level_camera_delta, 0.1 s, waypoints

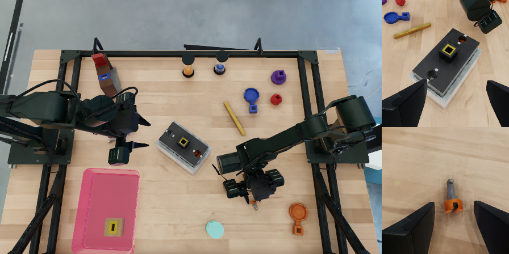R 202 925 48, 13 74 -67, -97 -3 -23, 35. L -129 708 207, 72 70 -2, -3 0 -100, 55. Camera 932, -1 95 31, 100 1 0

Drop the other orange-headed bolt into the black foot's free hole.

R500504496501499501499 L500500500501500500501
